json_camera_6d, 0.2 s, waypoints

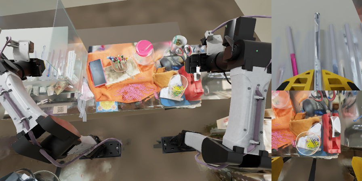R 261 -102 561, -3 -9 100, 100 -8 3, 94. L -414 -114 606, -3 -37 93, 100 -2 3, 8. Camera 798, -1 -38 -93
{"right": {"position": [0.261, -0.102, 0.561], "rotation": [-0.074, -0.993, -0.089, 0.997, -0.077, 0.027], "gripper": 0.094}, "left": {"position": [-0.414, -0.114, 0.606], "rotation": [-0.008, -0.929, -0.369, 0.999, -0.020, 0.028], "gripper": 0.008}}

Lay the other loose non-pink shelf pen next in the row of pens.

{"right": {"position": [0.261, -0.102, 0.560], "rotation": [-0.075, -0.993, -0.090, 0.997, -0.078, 0.027], "gripper": 0.094}, "left": {"position": [-0.415, -0.104, 0.623], "rotation": [-0.041, -0.945, -0.325, 0.999, -0.046, 0.008], "gripper": 0.000}}
